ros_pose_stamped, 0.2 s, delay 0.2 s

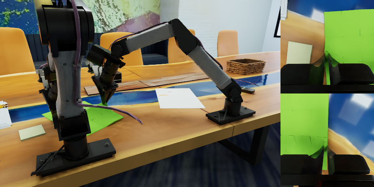R 293 150 50, 44 26 -86, 40 -91 -7, 9. L 256 355 33, 62 26 -74, 36 -93 -3, 9. Camera -490 343 363, 85 -40 -33, -43 -90 0
right_pose: {position: {x: 0.2932, y: 0.1497, z: 0.0502}, orientation: {x: -0.946, y: -0.191, z: -0.248, w: 0.085}}
right_gripper: {position: 0.0088}
left_pose: {position: {x: 0.2564, y: 0.3548, z: 0.0332}, orientation: {x: -0.917, y: -0.167, z: -0.355, w: 0.080}}
left_gripper: {position: 0.0087}

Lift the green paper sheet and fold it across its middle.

right_pose: {position: {x: 0.2707, y: 0.1390, z: 0.0941}, orientation: {x: -0.894, y: -0.047, z: -0.445, w: 0.021}}
right_gripper: {position: 0.0000}
left_pose: {position: {x: 0.3099, y: 0.3511, z: 0.0973}, orientation: {x: -0.975, y: -0.040, z: -0.218, w: 0.013}}
left_gripper: {position: 0.0000}
